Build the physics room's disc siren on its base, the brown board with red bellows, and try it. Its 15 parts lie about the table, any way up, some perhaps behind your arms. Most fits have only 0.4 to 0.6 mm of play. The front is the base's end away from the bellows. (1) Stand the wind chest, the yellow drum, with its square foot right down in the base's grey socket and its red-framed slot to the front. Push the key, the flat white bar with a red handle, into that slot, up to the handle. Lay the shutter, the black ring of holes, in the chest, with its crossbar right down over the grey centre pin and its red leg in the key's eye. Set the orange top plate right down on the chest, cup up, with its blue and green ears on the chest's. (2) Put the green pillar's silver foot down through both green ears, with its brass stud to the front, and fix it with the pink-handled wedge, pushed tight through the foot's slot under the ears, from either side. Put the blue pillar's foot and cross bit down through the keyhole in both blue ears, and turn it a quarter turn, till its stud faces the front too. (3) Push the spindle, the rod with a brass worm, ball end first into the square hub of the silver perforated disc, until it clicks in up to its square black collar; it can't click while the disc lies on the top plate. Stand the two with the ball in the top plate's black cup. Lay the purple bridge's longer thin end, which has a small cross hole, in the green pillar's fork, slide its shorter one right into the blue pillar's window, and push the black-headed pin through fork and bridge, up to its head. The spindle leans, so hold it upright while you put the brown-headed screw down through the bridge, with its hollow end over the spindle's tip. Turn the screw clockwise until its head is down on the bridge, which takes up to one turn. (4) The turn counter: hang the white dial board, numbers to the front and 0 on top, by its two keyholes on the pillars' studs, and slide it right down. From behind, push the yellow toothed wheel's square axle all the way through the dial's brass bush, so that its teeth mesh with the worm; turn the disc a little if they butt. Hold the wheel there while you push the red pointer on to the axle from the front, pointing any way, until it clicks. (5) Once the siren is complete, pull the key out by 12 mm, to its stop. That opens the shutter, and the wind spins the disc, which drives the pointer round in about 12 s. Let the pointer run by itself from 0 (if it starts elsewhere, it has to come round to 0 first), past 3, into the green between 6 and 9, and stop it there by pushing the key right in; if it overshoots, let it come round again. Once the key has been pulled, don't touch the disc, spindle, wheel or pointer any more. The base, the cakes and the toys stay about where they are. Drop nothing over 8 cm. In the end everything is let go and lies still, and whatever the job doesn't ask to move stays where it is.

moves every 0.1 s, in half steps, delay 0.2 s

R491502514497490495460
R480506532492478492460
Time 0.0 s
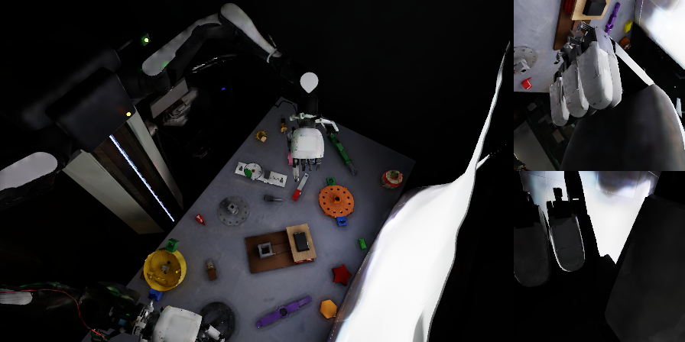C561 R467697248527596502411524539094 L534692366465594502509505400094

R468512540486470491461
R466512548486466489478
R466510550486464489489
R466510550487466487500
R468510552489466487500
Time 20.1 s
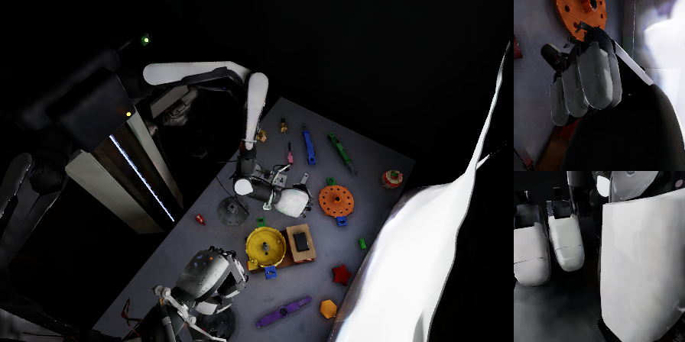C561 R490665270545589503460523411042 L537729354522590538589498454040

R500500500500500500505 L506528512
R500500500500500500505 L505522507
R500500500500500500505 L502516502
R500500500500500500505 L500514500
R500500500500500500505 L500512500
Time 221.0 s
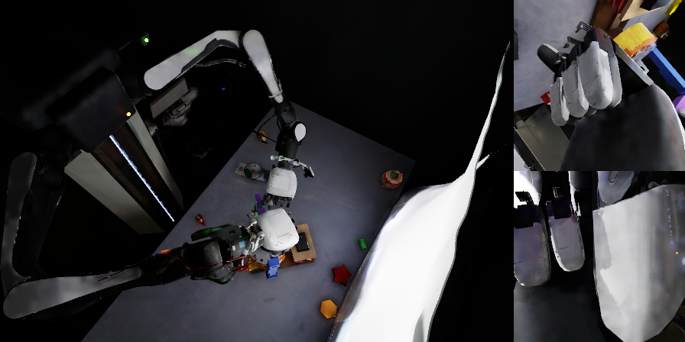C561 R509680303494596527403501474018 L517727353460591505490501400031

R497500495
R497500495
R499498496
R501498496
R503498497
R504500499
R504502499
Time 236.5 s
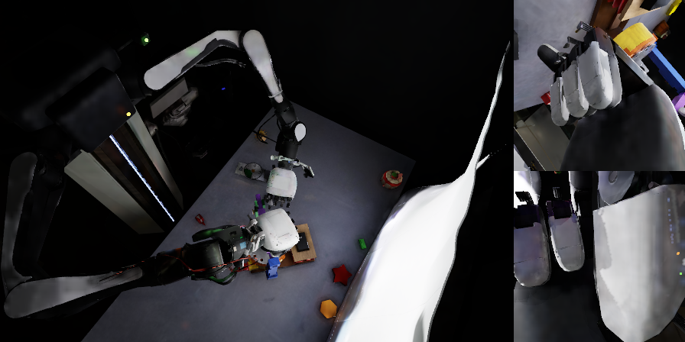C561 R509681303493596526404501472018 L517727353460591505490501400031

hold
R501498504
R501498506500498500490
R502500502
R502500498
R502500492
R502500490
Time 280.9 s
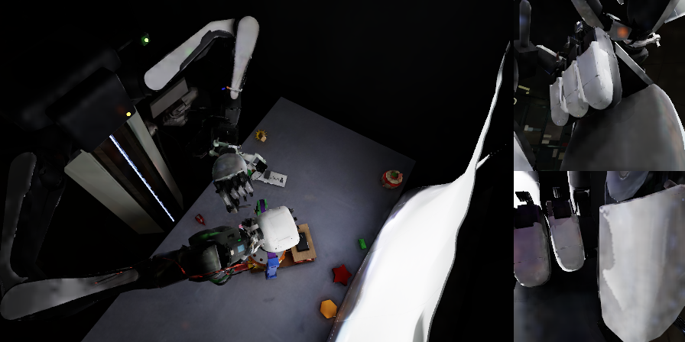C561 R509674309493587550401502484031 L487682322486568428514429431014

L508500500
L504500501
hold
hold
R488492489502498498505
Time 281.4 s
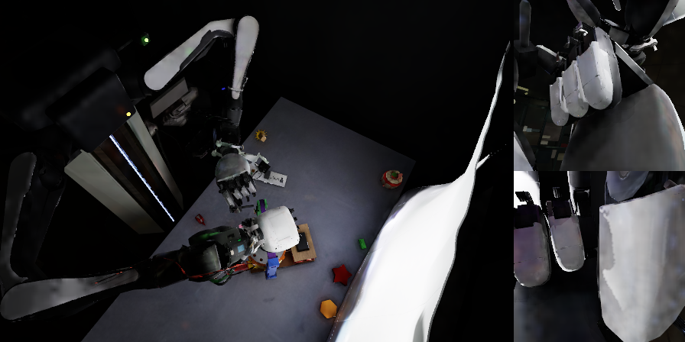C561 R509673309493586550401502483031 L488682322487568427514429431014

R477486476505496497505
R458490458509494498505
R447494447511494496505
R450500450511496498505
R451520454510498502505
R449540462508496502505
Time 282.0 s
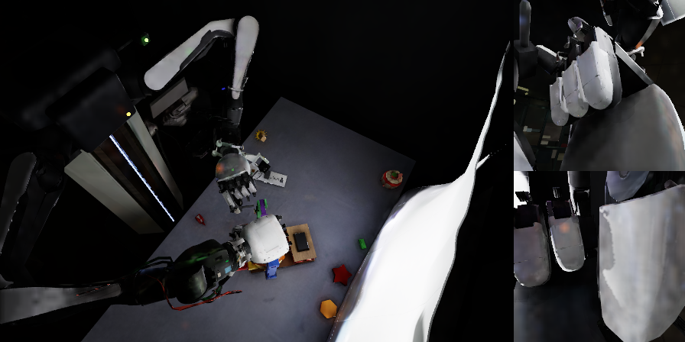C561 R501671301493583555403507478032 L489682322487568427514429431014

R445548465508494502505
R449554464509496504505
R455560465511498507505
R459564464509498506505
R465564465509496506505
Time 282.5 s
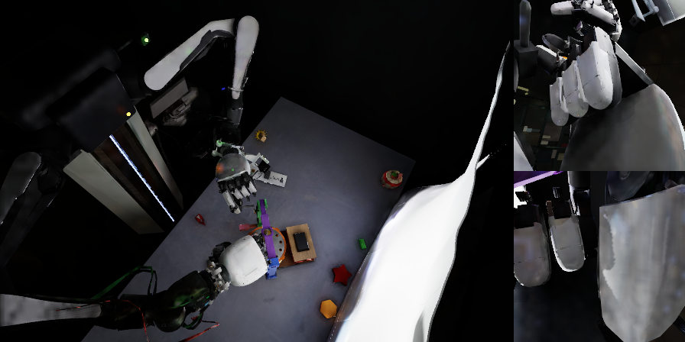C561 R489682295490579561404508473032 L489682322487568427514429431014

R467566466508496508505
R471568467508496508505
R471568473506496508505
R473570475506498508505
R474568480508498508500
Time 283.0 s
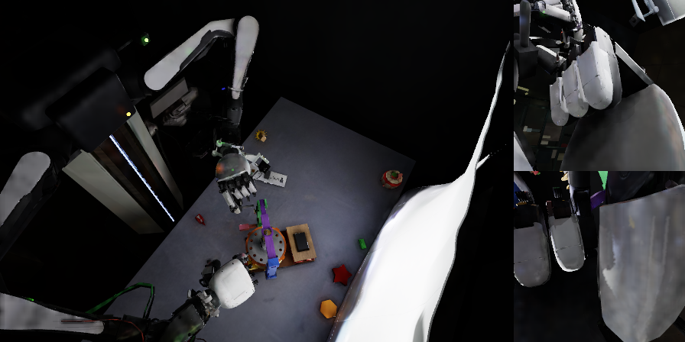C561 R481698287484574565405506470032 L489682322487568427514429431014

R473570482506496508500
R475570484506496508500
R476564486506498508500
R484544490503498505500
R489534493503498503500
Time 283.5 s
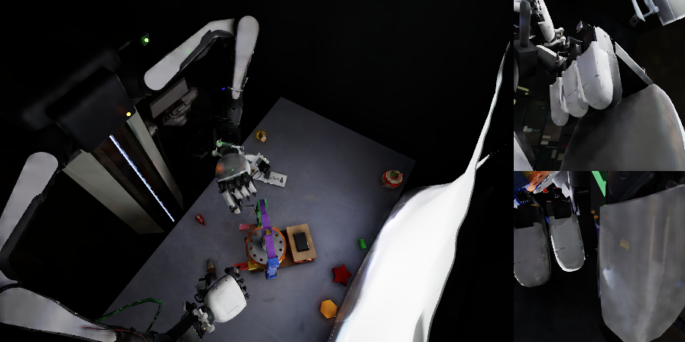C561 R475714282479569569405502469032 L489682323487568427514429431014

R491530496
R491532496
R490528498502498502500
R494518499
R497516497502498502500
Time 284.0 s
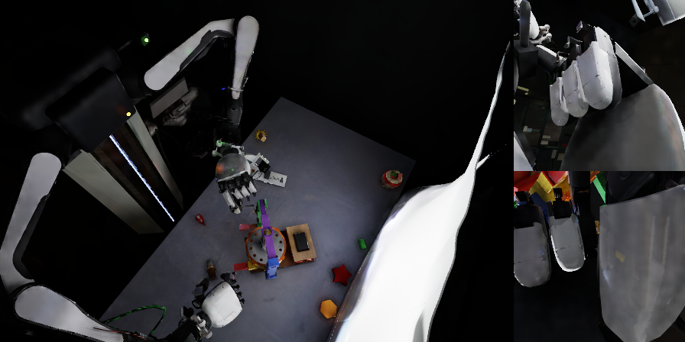C561 R472721281477568570405501468032 L489682323487568427514429431014

R497516497
R497516497502500500500
R494516499
R496512499
R500506502
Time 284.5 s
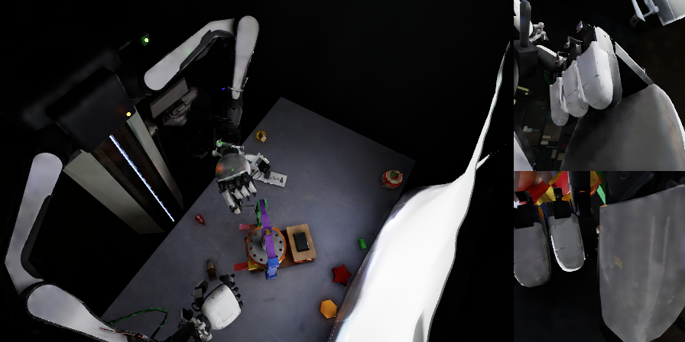C561 R470725280476567570405500468032 L489682323487568427514429431014

hold
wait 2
L504500499
L508500500
L510500500
L508500502500498498490
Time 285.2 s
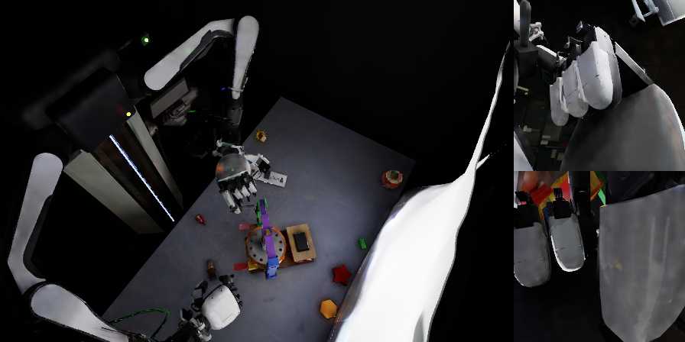C561 R470725280476567571405500468032 L489682323486567427514429431013

L506500501
L506500499
L506500499
L508500500
L508498502
L508498502
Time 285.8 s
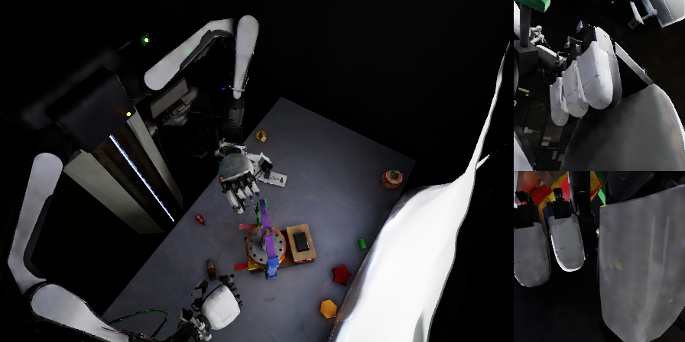C561 R470725280476567571405500468032 L491682323487568428514429431013

L510498500
L510500500
L508498500
L506500499
hold
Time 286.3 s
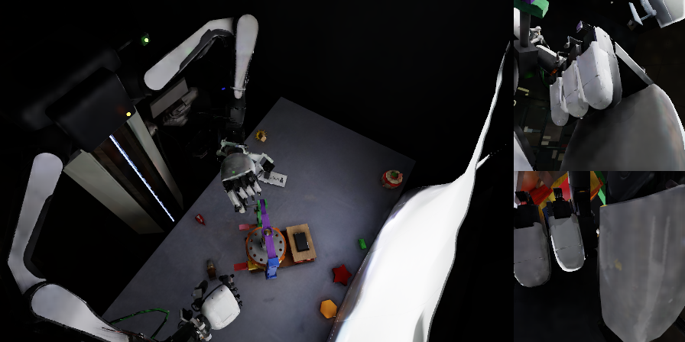C561 R470725280476567571405500468032 L492682323487568427513429431013

hold
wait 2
L502498500502500502490
L502498502502502502490
L506498501500500500490
L508500500497498497490
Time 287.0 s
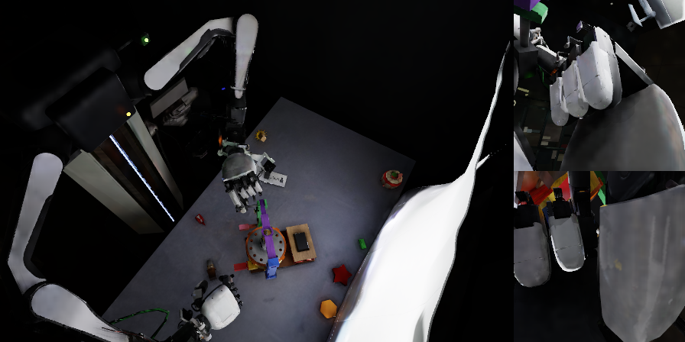C561 R470725280476567571405500468032 L493682323486568428514429431013

L508502502498500498490
L505502503502502500490
L503500503
L504500501
hold
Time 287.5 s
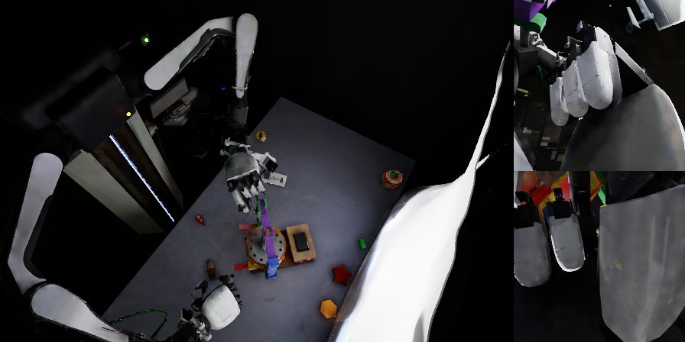C561 R470725280476567571405500468032 L494682323487568428514429431013

hold
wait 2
L504500501
L508500502
L514500501
L518498502
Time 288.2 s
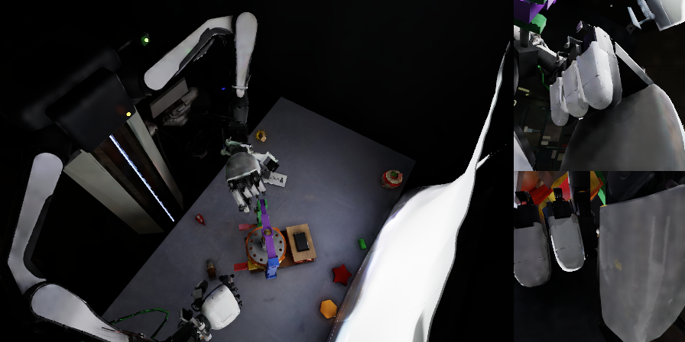C561 R470725280476567571405500468032 L495682324486568428513429431013

L514500503
L514500503
L514500503
L516500504
L516500504
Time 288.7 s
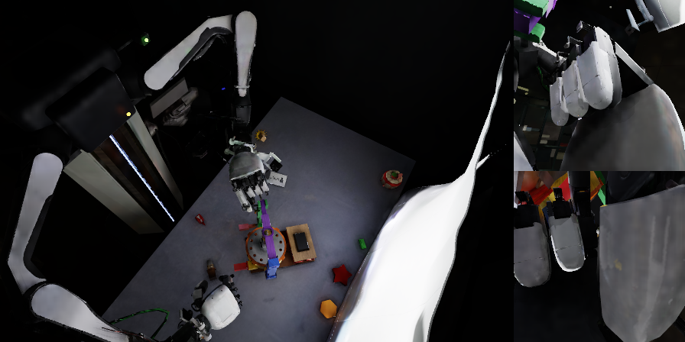C561 R470725280476567571405500468033 L497682324485568428513429431013

L518502504
L520502503
L518502502
L518502504
L518502504
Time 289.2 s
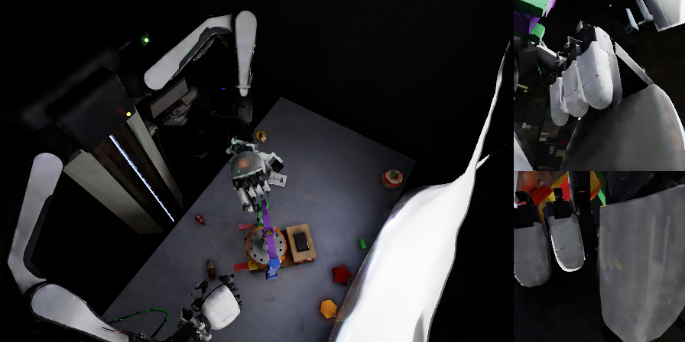C561 R470725280476567571405500468033 L497682324483567428513429431013

L518502504
L518502504
L516502504
L514502503
L514502503
L512502503
L510502502
L510500502
L510500502
L510502502
L510502502
L508500502
L508500502
L508502502
L508502502
L508500502
L504500501501496504490
L500500502503496507490
L500500502501496504490
L486500497495502503490
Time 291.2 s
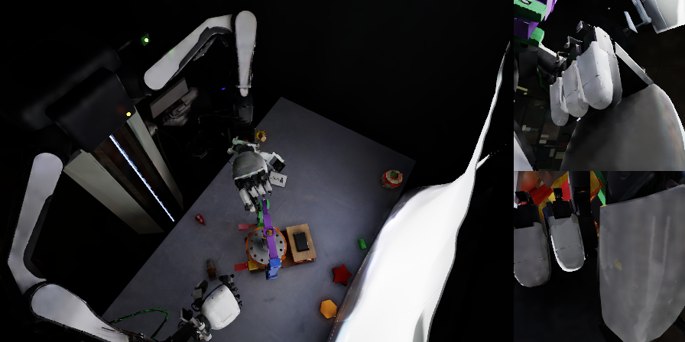C561 R470725280476567571405500468033 L501682324487568428516430431013

L488500497498504502490
L490502498502506502490
L492500500500506502490
L494500501498506502490
L496500501
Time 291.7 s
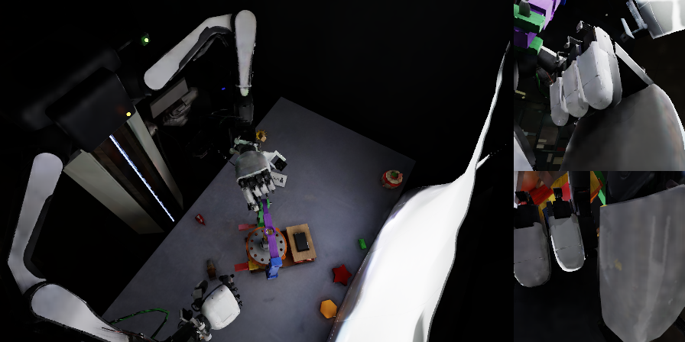C561 R470725280476567571405500468033 L501682324485567427516429431013

L496500499500502502490
hold
L496500499
L496502499
L496502499
L496502499
L496502499
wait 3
L498500500500500500525
L498500500500500500525
L498500500500500500520
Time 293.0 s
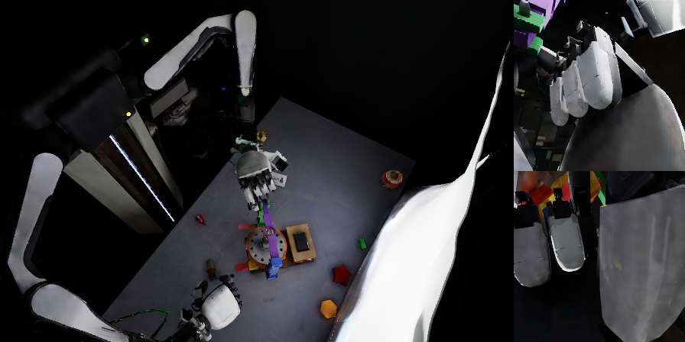C561 R470725280476567571405500468033 L501681324485567427516429431014

L486496497498504500512
L488494497498504500508
L488496497498504502506
L490496498498502502505
L492496498500502500505
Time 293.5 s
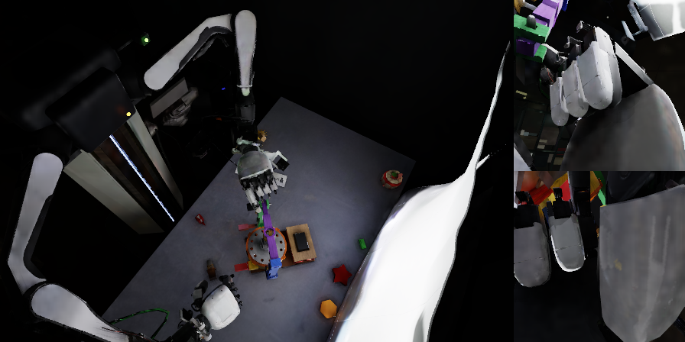C561 R470725280476567571405500468033 L502682325486568428517430431029

L494498499500502500505
R502506490 L501488513
R506510483502500502500 L505478524
R505510487 L518470545503498497500
R504508493 L531470562508496494500
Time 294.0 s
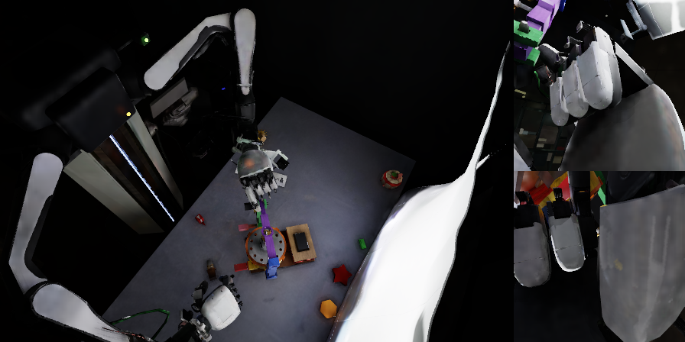C561 R471726278476566571405500468033 L503680327485567428517430431030

L531476554508494492500
L537502552515494489500
L540526550521494490500
L540536548523494491500
L544542543522496493500
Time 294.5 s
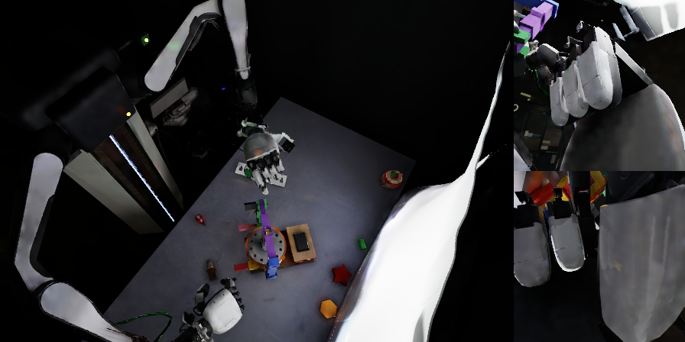C561 R472727278476566571405500468033 L509680339491575434515436425030

L544550539526498496500
L543552535526500496500
L537552535523502497500
L529546533518504500500
L522542530516504502500
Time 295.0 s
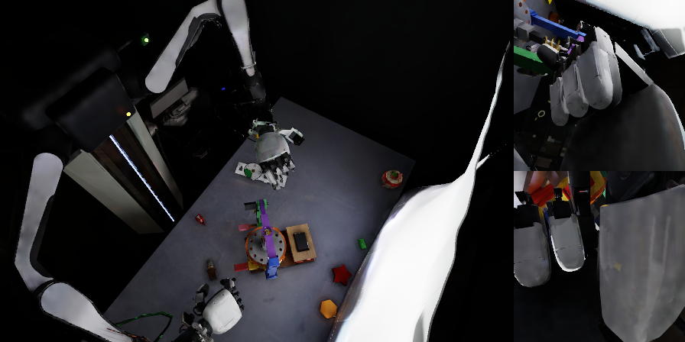C561 R471727278476566571405500468033 L518689347495585447514449415030

L517536524514502501500
L511526517510502500500
L507522514506502499500
L506520512506502501500
L504520509506502501500
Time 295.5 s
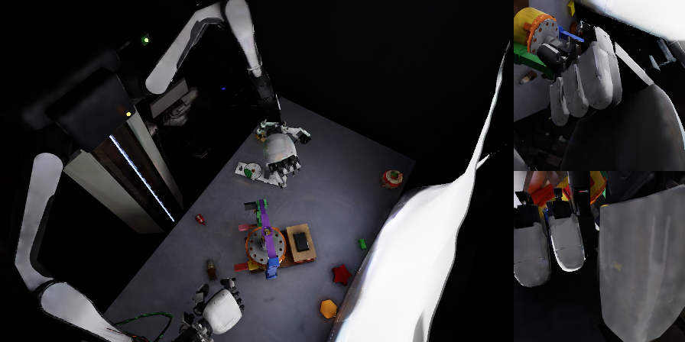C561 R471727278476566571405500468033 L523696353494590456513457411030

L504518509
L502516509504502501500
L502516509
L503514507504500501500
L501514506
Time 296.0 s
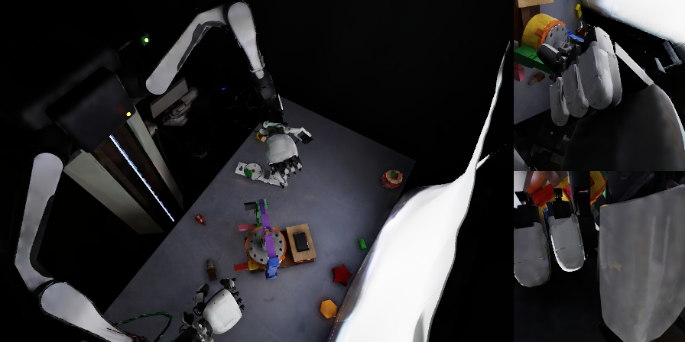C561 R471727278476566571405500468033 L524698355494591459512460409030

L499510504
L498508502
L498506502
L498504500
L498504500
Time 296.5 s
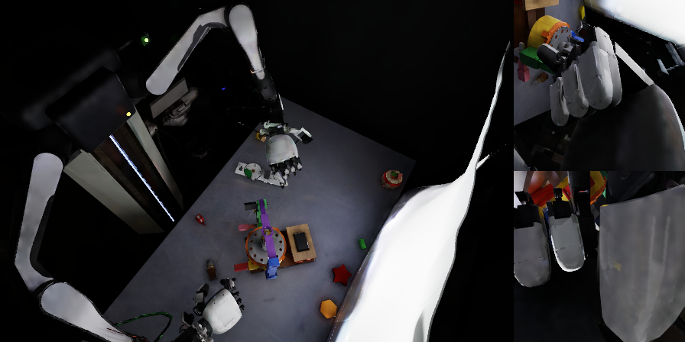C561 R471727278476566571405500468033 L524700355493591460512461409030

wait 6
R495512513
R490524526
R487528532
R488524532
R495516523
R492518527
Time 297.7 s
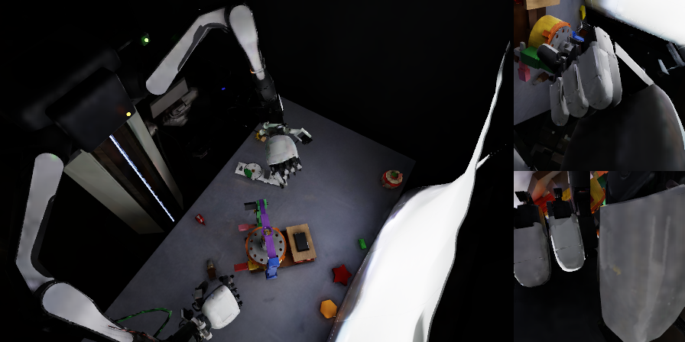C561 R470730280477567571405500469033 L524700355493591460512461409030

R492518525
R492518527
R492518525502496502465
R492518525502496502465
R492518527503496503478
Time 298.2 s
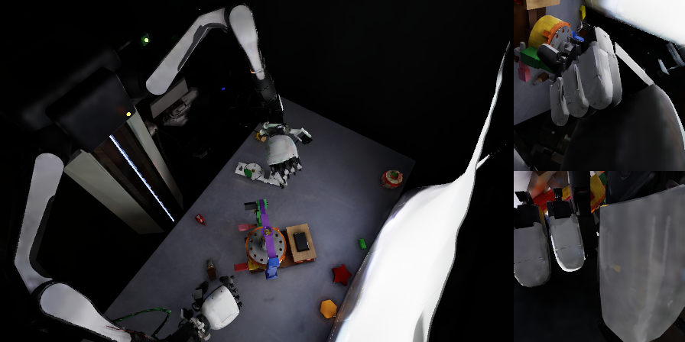C561 R470730280479567571405501470025 L524700355493591460512461409030

R492518527503496503500
R492520527501496504500
R492520527501494504500
R492520527501494504500
R492506527503494503500
